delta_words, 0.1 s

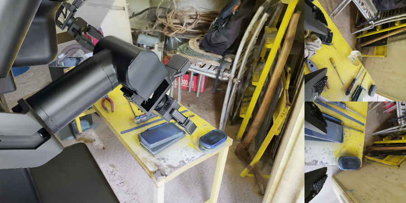R 89 426 580, 46 78 42, 66 2 -75, 82. L -222 318 1021, 75 66 -3, -12 9 -99, 82. Camera 535, 0 51 86, 100 0 0

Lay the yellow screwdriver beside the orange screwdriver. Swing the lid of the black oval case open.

R right 23 down 4 away 10 tipnear 3 cw 1 tipleft 4 L right 15 down 22 near 8 tipaway 1 cw 9 tipleft 2
